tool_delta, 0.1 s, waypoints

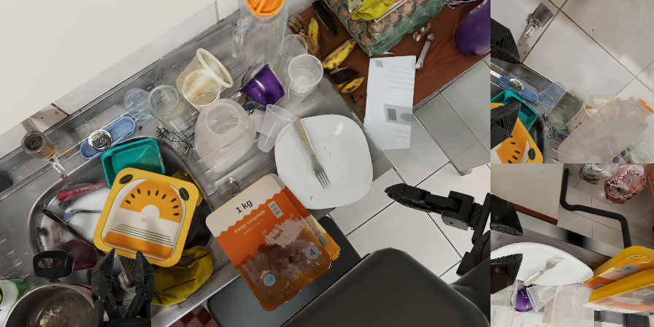R 326 911 109, -77 53 35, -49 -85 21, 25. L -222 772 -21, -9 23 97, 70 71 -10, 50. Camera 970, 0 98 19, 100 0 0

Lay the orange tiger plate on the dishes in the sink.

R500500500500500500499 L499541474499494520494
